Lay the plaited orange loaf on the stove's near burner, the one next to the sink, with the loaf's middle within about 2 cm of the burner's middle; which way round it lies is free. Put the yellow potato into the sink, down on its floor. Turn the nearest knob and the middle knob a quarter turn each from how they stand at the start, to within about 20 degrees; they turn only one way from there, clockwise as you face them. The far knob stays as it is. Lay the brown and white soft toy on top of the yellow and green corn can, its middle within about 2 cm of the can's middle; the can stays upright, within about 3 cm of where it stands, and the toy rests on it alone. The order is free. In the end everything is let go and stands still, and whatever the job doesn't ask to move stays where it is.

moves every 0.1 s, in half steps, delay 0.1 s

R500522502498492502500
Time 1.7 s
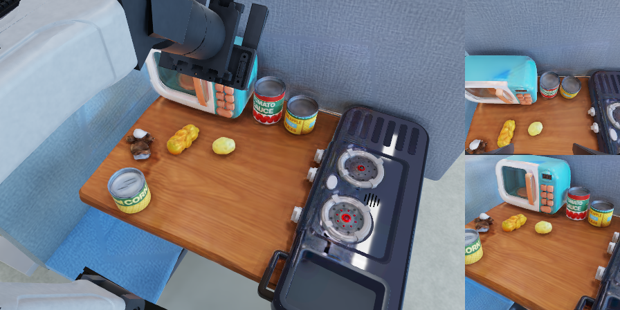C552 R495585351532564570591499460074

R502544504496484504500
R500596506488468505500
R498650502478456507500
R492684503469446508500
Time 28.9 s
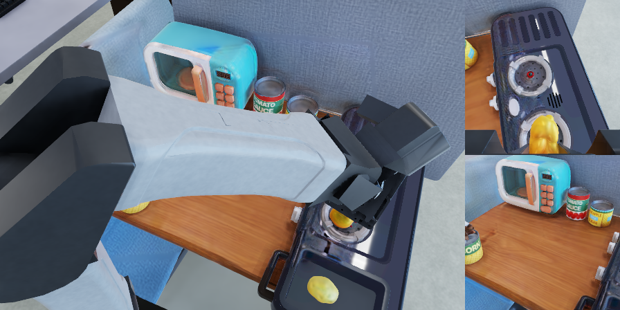C552 R547625318541577549578498437034

R503542508502490502500
R492538505502492506500
R488536501499494510500
R488530499499496510500
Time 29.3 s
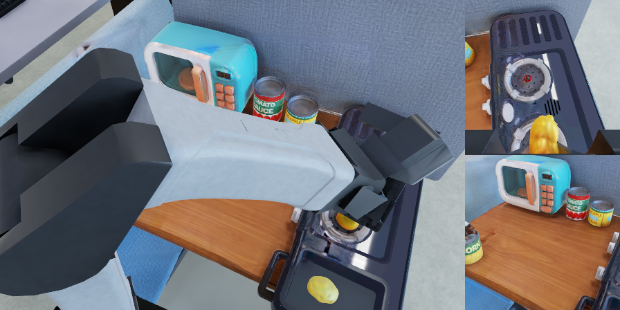C552 R548627319541575552580498440034

R490526499500498508500
R492524500500498508500
R492524500500498508500
R492522498500498506500
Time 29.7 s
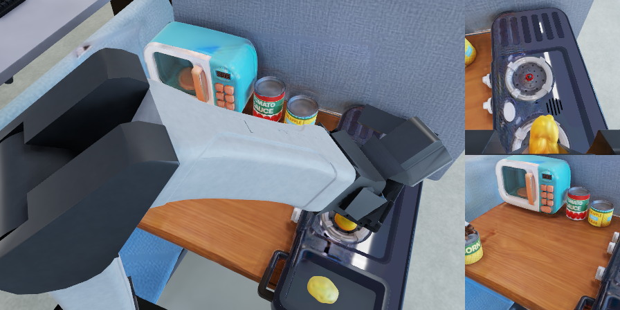C552 R548629319539576552581499441034

R494514498
R498506498
hold
hold
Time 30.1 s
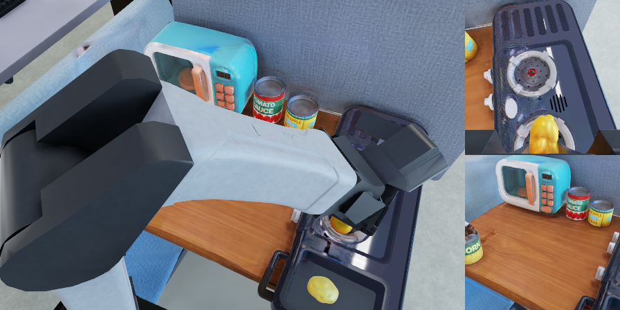C552 R547630319537576553581500442034

hold
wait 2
R500500500500500500528
R500500500500500500528
R500500500500500500518
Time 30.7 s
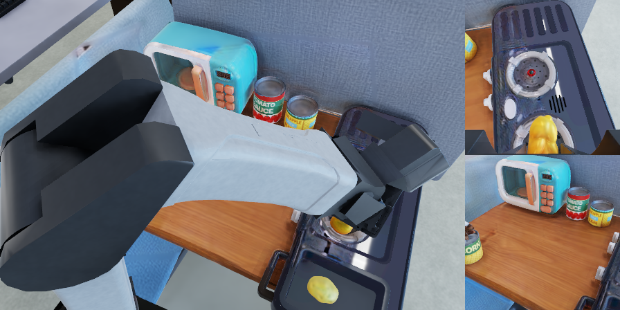C552 R547630319538576553581500442064

hold
hold
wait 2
R498476496
R496454494
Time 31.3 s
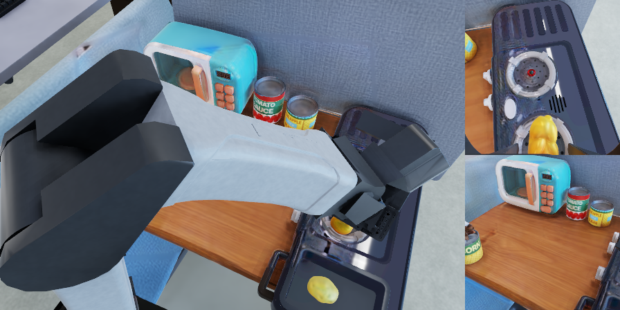C552 R547630319537577552581501442062

R492422498494486502500
R501384508492470498500
R508398527487440491500
R507434541481416491500
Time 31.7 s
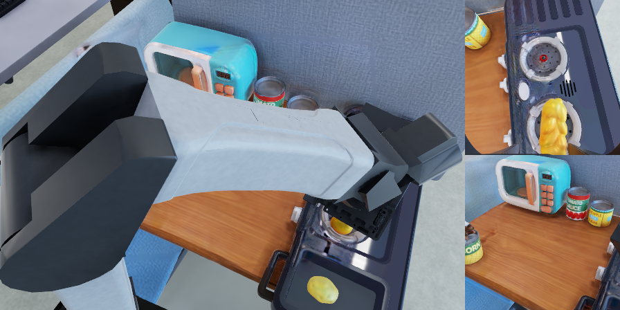C552 R541621317522584549587506451062

R497482544470402494500
R487508547466392496500
R491506546465388486500
R502498540465388476500
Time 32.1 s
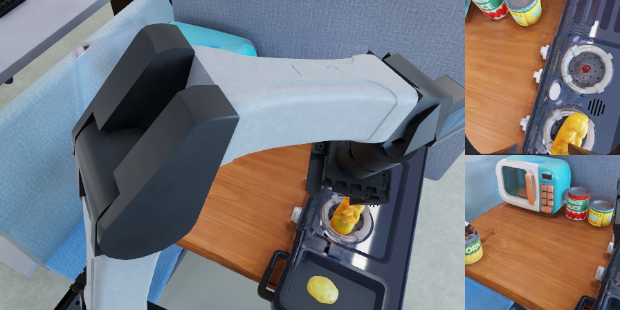C552 R536623322491592538599510498062

R504496536464388470500
R502500534464390468500
R502502530464390464500
R500502526464392460500
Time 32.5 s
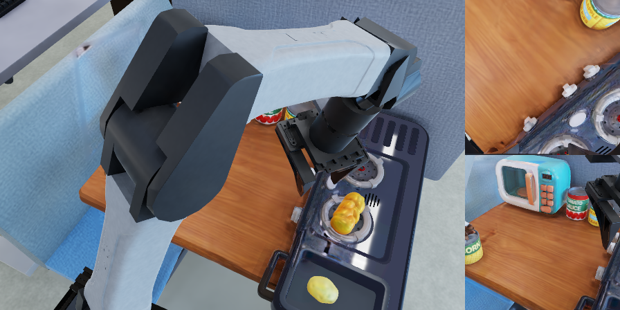C552 R532625329486598516586503552062

R499500520468402462500
R497500512470412464500
R505484508480434467500
R508470506488450471500
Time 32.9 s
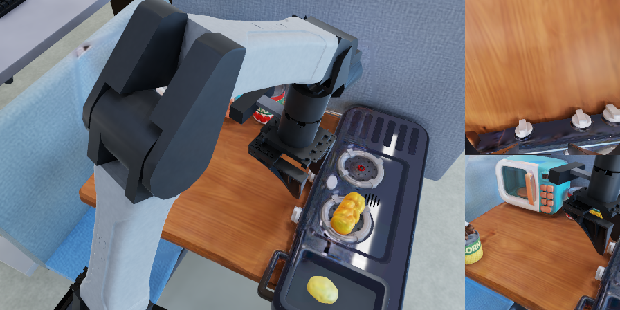C552 R529631332495600497554505584062

R510460507496470476500
R510460505499482482500
R508462504501490486500
R504466504503494488500
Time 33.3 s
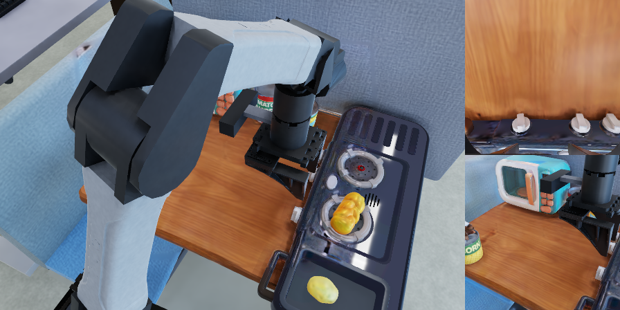C552 R530630331501600494544505590062

R504466506505494490500
R502466506505496490500
R502470506503496490500
R500482504502498494500
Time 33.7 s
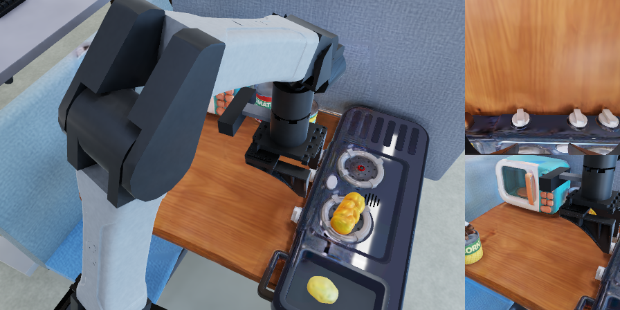C552 R530627332505600495542502591062

R500494502
hold
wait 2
R492516496490500505495
R484530493479500511495
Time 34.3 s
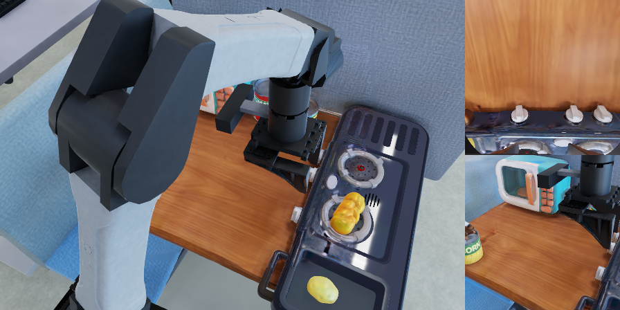C552 R530626332507600495542501591059

R475552490467500516489
R472570494459502519489
R480570495467504514489
R492558496480506507489
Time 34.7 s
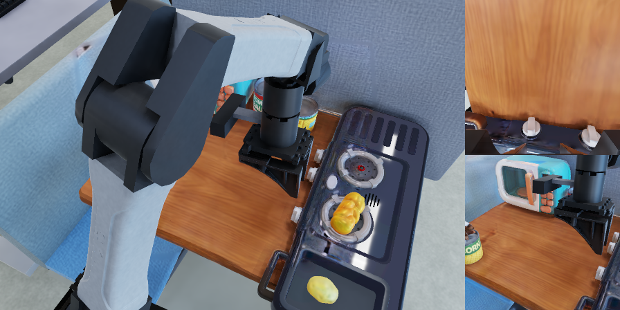C552 R524634330497597477538523590044

R504536492492506501489
R509526489494506500489
R509526485494504502495
R507524480494504504489
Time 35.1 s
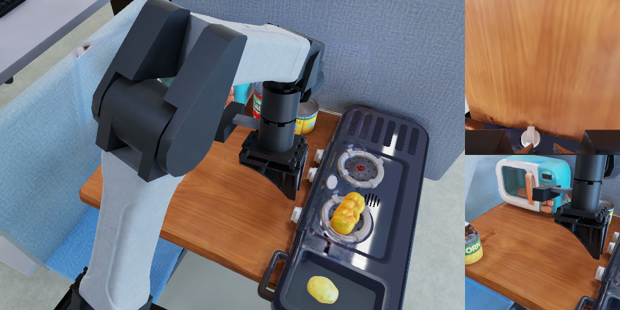C552 R525636330498597475539524589018

R505522482494504504490
R505522484494504504489
R503520488496502504496
R503520490496502504495
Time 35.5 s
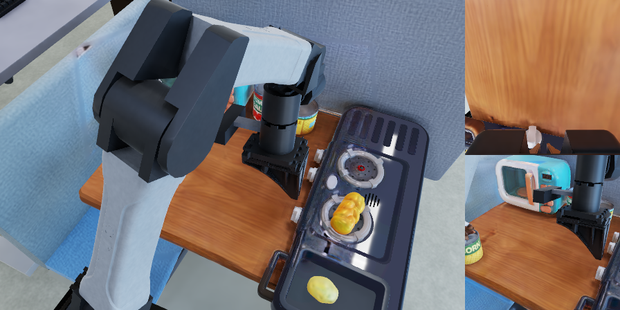C552 R526636329498597475539524589000

R501520488496502506500
R501518490496504504500
R501518490496502504500
R498518494496502504500
